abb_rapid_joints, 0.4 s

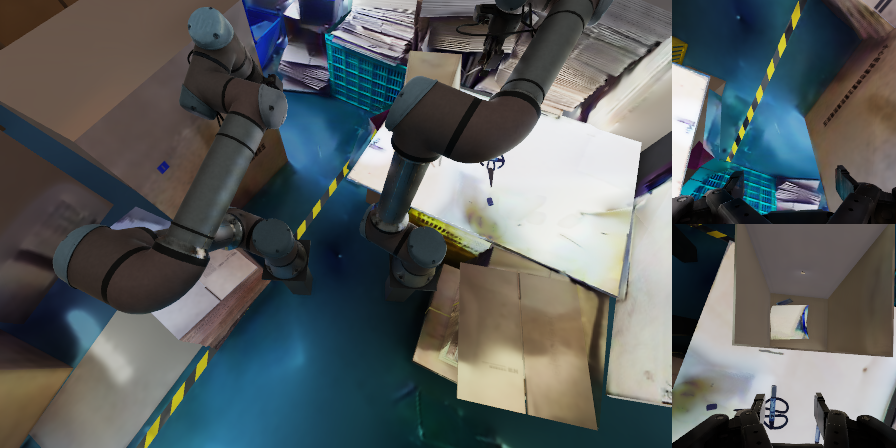R joints 60 -80 70 -80 -89 65, 549 -395 396, 0 1 -100, 100 -8 0, 51. L joints 71 -125 113 -103 -82 -16, 379 282 416, 46 -1 -89, 0 100 -2, 87. Camera -314 -13 1019, 42 6 -90, 8 -100 -4
T_ROB_R: MoveAbsJ [59.8,-80.4,70.5,-80.0,-89.3,65.0], vmax, fine, tool0;
T_ROB_R: g_MoveTo 50.6;
T_ROB_L: MoveAbsJ [71.1,-125.4,112.6,-103.0,-82.3,-16.3], vmax, fine, tool0;
T_ROB_L: g_MoveTo 87.3;

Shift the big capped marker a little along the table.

T_ROB_R: MoveAbsJ [49.1,-79.7,86.5,-96.7,-89.3,55.0], vmax, fine, tool0;
T_ROB_R: g_MoveTo 33.6;
T_ROB_L: g_MoveTo 87.4;
